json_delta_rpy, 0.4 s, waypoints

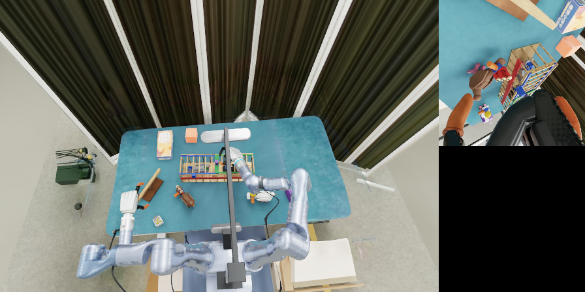R 499 4 192, 6 93 -35, 100 -6 3, 34, tips -38 91 118, -59 119 140, -43 77 79, -57 76 66, -73 78 57. L 312 403 196, 47 -62 -63, 86 16 49, 101, tips 20 68 140, 30 160 140, 30 84 80, 44 81 69, 59 84 56. Camera -103 22 1354, 51 -1 -86, -6 -100 -2

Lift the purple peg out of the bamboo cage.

{"right": {"position": {"x": 6.7, "y": 20.8, "z": -45.2}, "rotation": {"roll": 0.8, "pitch": 1.0, "yaw": 0.4}, "grip": 0.32}}
